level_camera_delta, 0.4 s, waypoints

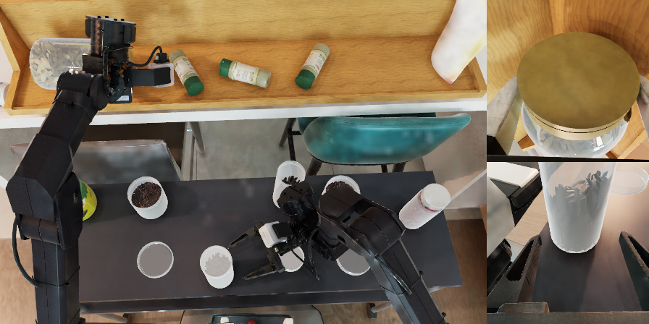R -12 885 201, -89 21 -40, -41 -1 91, 72. L -254 643 537, -18 65 74, -3 75 -66, 86. Camera 776, -1 89 45, 100 1 0

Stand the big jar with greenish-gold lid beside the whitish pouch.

R500500500500500500501 L504470484500496500459
